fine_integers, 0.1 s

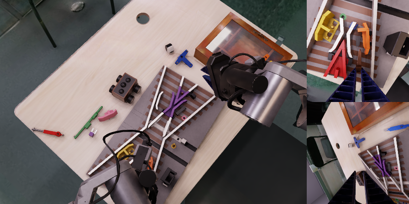R 434 -367 192, 61 -5 -79, -79 8 -61, 18. L 268 -60 54, 12 -13 -98, -72 -69 0, 11. Camera 169 -56 1024, 29 -16 -94, -48 -88 0
43419,-36652,19205,-17611,19357,-6592,1820,26847,-6015,5447,28106,-12014,2543,1148

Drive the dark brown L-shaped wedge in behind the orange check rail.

43419,-36646,19205,-17606,19367,-6601,1817,26769,-6007,4659,28093,-12074,2512,0
